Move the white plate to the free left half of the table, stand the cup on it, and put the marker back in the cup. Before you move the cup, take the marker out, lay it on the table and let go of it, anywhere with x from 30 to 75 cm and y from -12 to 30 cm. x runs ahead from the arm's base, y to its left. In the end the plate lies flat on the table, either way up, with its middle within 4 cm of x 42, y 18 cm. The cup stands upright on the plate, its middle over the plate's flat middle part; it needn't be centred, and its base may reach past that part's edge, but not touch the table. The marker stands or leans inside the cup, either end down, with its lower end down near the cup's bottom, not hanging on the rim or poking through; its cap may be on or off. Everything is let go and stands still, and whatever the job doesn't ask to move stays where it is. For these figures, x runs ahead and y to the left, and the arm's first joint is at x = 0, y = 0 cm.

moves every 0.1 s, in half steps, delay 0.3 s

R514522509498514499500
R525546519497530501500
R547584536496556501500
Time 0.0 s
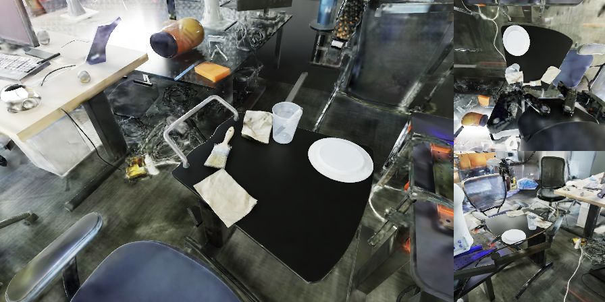C544 R548549365490599511455505411089e664448324

R564614550493574502500
R577638561493588502500
R583650562493596502500
R585654563493600502500
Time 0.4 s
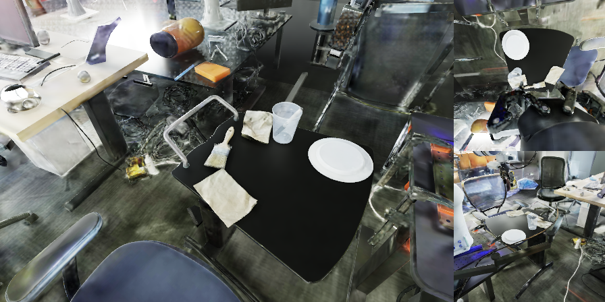C544 R552556368492599511441504419089e663448324

R585654563493600502500
R583652562493600502500
R581654562493600502500
R581654562493602502500
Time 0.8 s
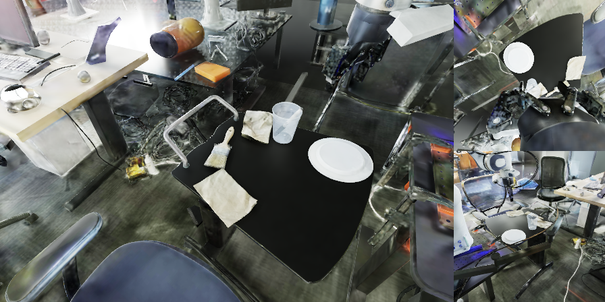C544 R565578377496600508410500456089e656448328

R578656563491602501500
R580658564491602501500
R580662566489602501500
R573652561492586499500
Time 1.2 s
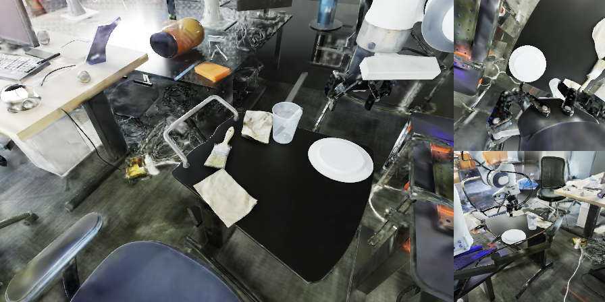C544 R578600386499600506400499506089e644450339

R565642559494570500500
R553626557496544501500
R545614555498526499500
R530596543500514500500
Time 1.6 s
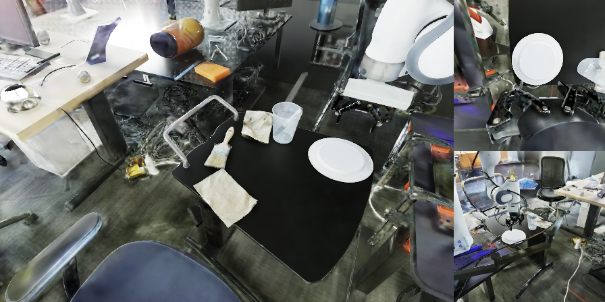C544 R591621394500600501414500551089e631458358

R515582532500508500500
R502554520
R497532516
R495514515
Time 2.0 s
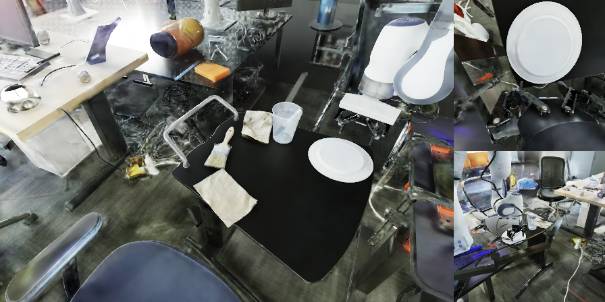C544 R599637400501600499423501563089e623469372

R498502514
R498500512
R499500510
R499500510
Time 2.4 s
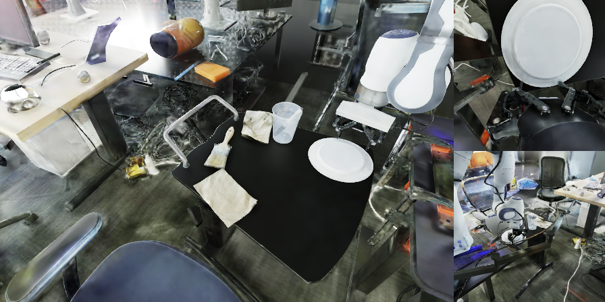C544 R599642400501600499423501564089e620474376

R501500511
R501500511
R501500509
R501500509
R502500507
R502500507
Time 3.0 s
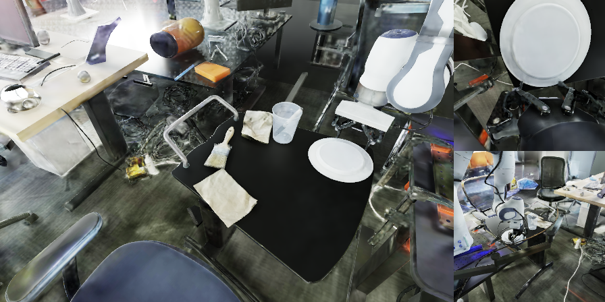C544 R598642401500600499423501564089e620474376

R503500505
R503500505
R503500505
R503500505
R503500505
R501500504
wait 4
R483504480
R467506460
R442506431
R425506406
R412502388
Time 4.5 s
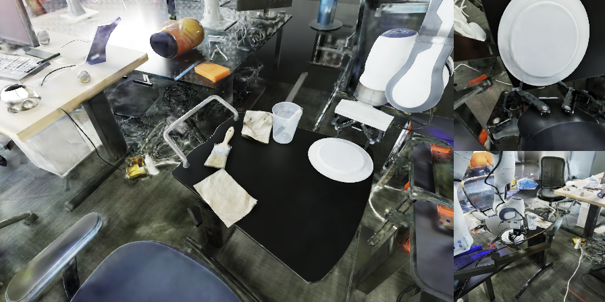C544 R598642401500600500424500565089e619474376

R408500376
R409500372
R413500373
R413500377
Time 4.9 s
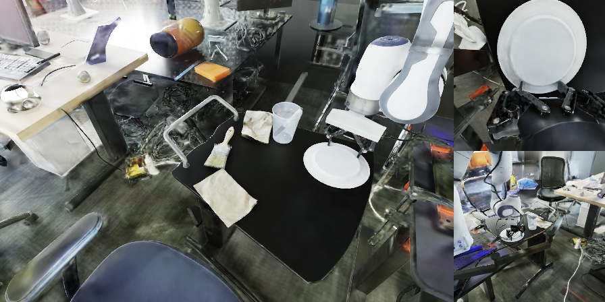C544 R587643391500600500422500563089e612475369

R410500381
R408500382
R408502382
R419504392497506497500
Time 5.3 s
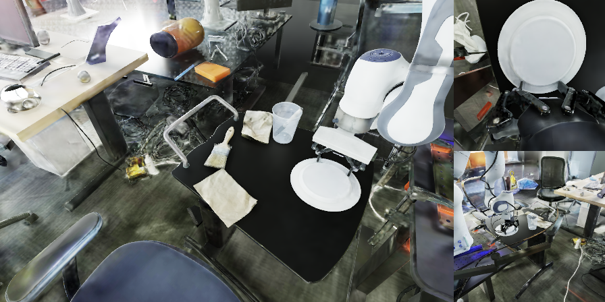C544 R574642373499600500422499562089e604475356

R430504406497506495500
R451496430497506495500
R465486451499506496500
R471476459499506496500
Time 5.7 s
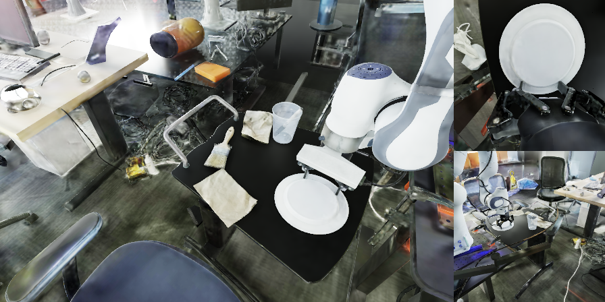C544 R560642356498600501422498562089e599475344

R471468459500506494500
R463466444499504496500
R453466430499504496500
R468472443497504495500
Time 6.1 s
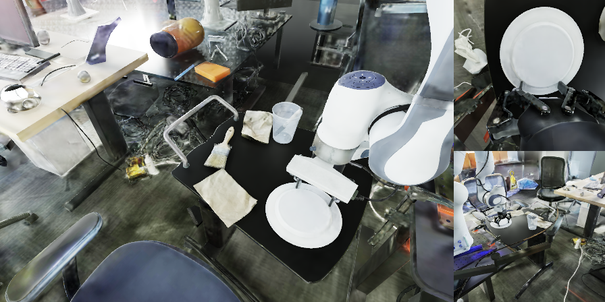C544 R554641349498600500422498562089e597476337

R483480461497506495500
R499486483499506496500
R506488496500506494500
R508488496500506494500
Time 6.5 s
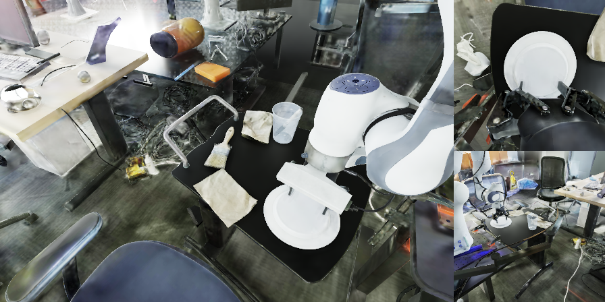C544 R547639341498600500421498562089e597475332

R507488492499506496500
R506488489497506495500
R506488487497504495500
R506488487497504495500
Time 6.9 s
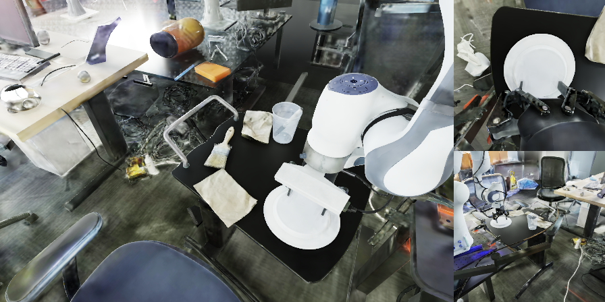C544 R547638341498600501422498562089e598475331

R506488487497504495500
R506488487497504495500
R506488487497504495500
R504488489
R501490492
R500492494
R501498496
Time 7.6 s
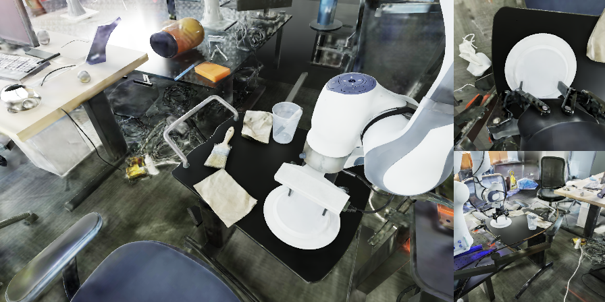C544 R547638341500600500422500563089e598474331

hold
R504502501
R504502501
R504502501
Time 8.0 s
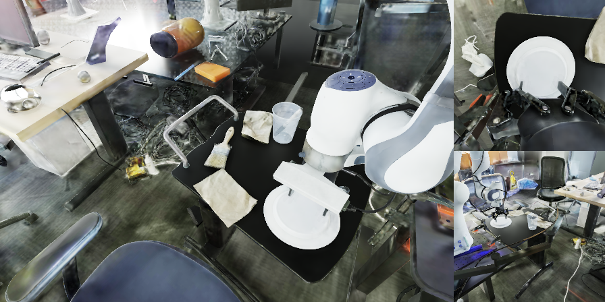C544 R547637340500600499423501564089e599473330

R504502501
R504502501
R504502501
R504502501
R504502501
R505478516501486498460
R504452533500472494460
R506408561497448489460
R505370583494430486460
R500346605490416484460
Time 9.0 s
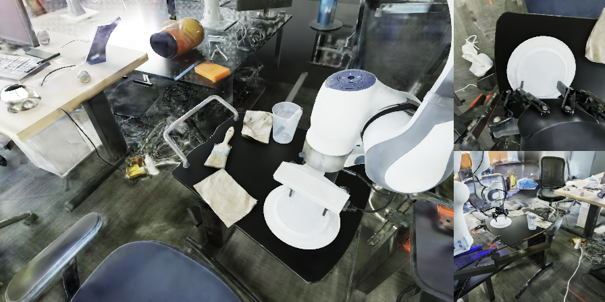C544 R547636340501600499422501562081e600472331

R499338620489408482467
R497364621486402485476
R494396616482400486486
R491436606475396488495
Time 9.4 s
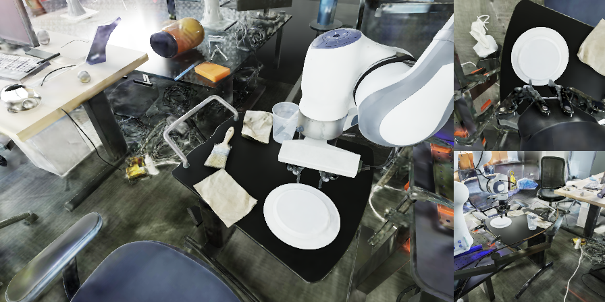C544 R548621350510599498407510535043e610464335

R486464603471392486500
R479484605466390487500
R471498608464388486500
R466508613465388485500
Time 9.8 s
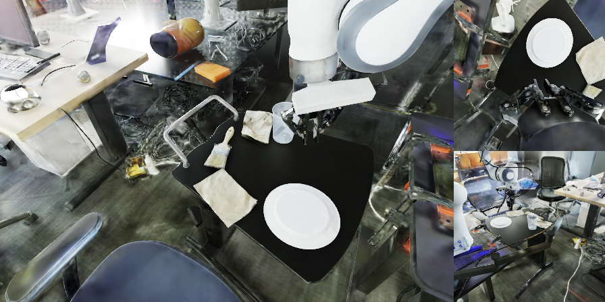C544 R549603367519598496403518487024e619458341

R463514616465388485500
R460518617465390485500
R459518619463390486500
R463524614463394486500
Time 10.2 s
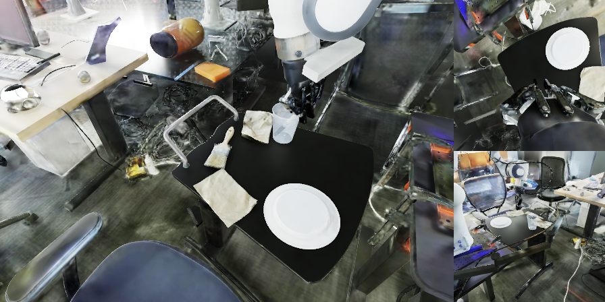C544 R549598382529595493425518436024e616462347

R467530609464396486500
R478552596474426489500
R486570584483454494500
R488562557490476497500
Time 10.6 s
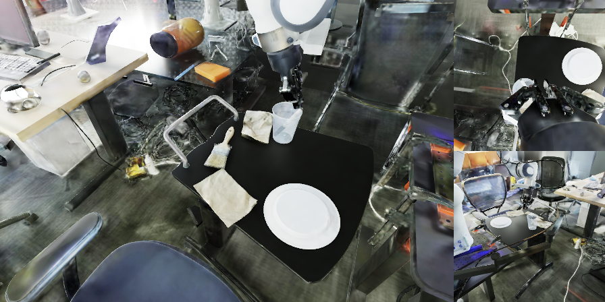C544 R547598398540592495469509405024e609469355

R486548537494486500500
R481530521495490503500
R479518514497490503500
R479514512497490503500
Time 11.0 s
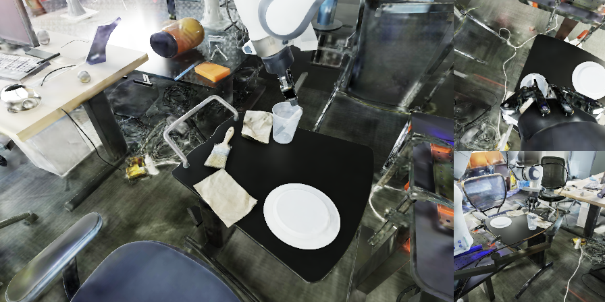C544 R548604408545589497490502401024e605476361

R482514511497492503500
R484514512497492503500
R484516510497492501500
R484516510497492501500
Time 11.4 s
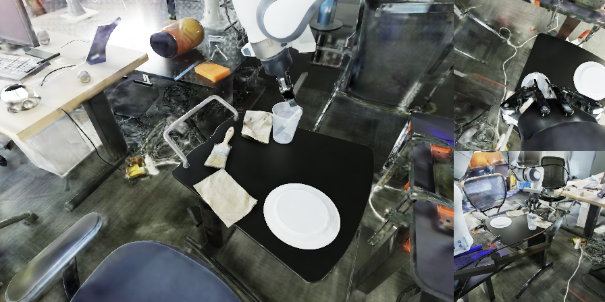C544 R547605409545589497491501400024e604477362

R484516510497492501500
R484516510497492501500
R484516510497492501500
R487516508497494501500
R491512508
R496508507
R498504506
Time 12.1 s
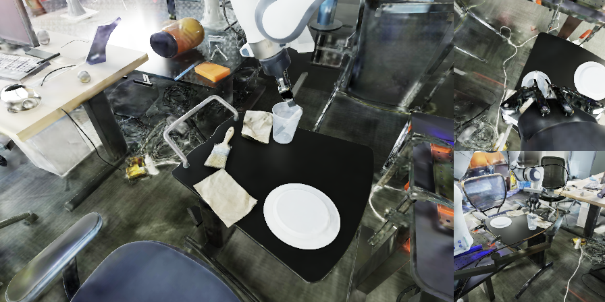C544 R546606410545590498493501400024e603478362

R499500504
hold
hold
hold
